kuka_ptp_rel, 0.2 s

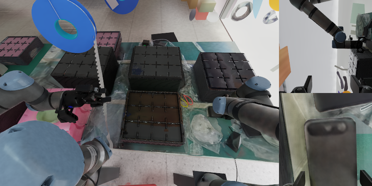R joints -92 -100 -129 -40 90 92, 427 -474 25, 1 0 -100, -100 7 -1, 87. L joints -42 -78 -124 -164 40 274, 312 174 360, 14 -99 6, 1 -6 -100, 65. Camera 76 -1 764, 53 9 -84, 8 -100 -5

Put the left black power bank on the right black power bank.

R: PTP_REL {A1 -0.01, A2 -0.47, A3 -0.10, A4 0.49, A5 -0.01, A6 -0.04}
R: GRIP(83.5)
L: GRIP(65.7)
